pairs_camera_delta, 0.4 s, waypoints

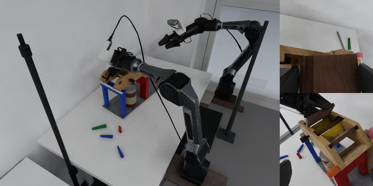R 128 -253 1038, -87 49 -6, -27 -36 89, 88. L -111 -145 994, -12 -6 99, 45 -89 0, 63. Camera 775, 0 -78 -63

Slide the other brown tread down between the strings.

R: position x=+0 y=+0 z=+0 rotation rx=-0.2 ry=+0.1 rz=-0.1 grip=+1 | L: position x=-6 y=+11 z=-2 rotation rx=+0.1 ry=+0.1 rz=+0.2 grip=-41
